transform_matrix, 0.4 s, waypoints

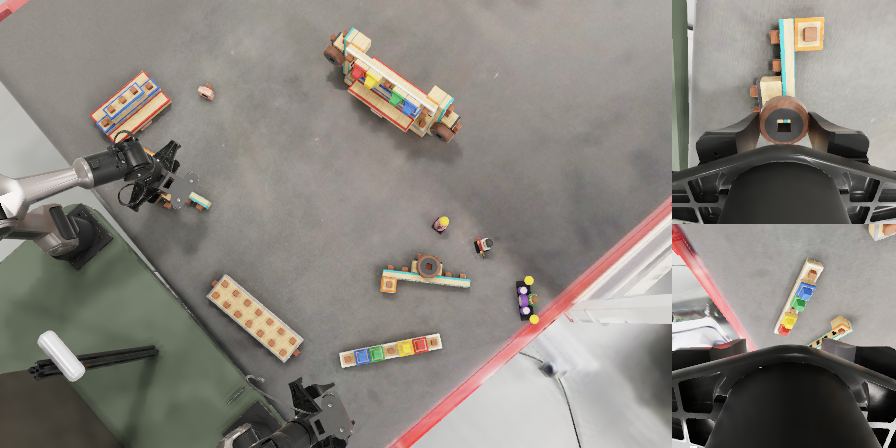R 197 -348 213, 55 -12 -83, 23 97 1, 72. L 228 240 82, 2 0 -100, 97 26 2, 51. Camera 304 -226 1498, 10 10 -99, 74 -68 0
right matrix: -0.802 0.231 0.551 0.197 0.198 0.973 -0.119 -0.348 -0.563 0.013 -0.826 0.213; gripper: 0.072
left matrix: -0.261 0.965 0.021 0.228 0.965 0.261 0.001 0.240 -0.004 0.020 -1.000 0.082; gripper: 0.051

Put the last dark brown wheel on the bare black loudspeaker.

right matrix: -0.802 0.231 0.551 0.197 0.199 0.973 -0.118 -0.348 -0.564 0.015 -0.826 0.213
left matrix: -0.300 0.954 -0.004 0.212 0.954 0.300 0.003 0.238 0.005 -0.003 -1.000 0.068; gripper: 0.038
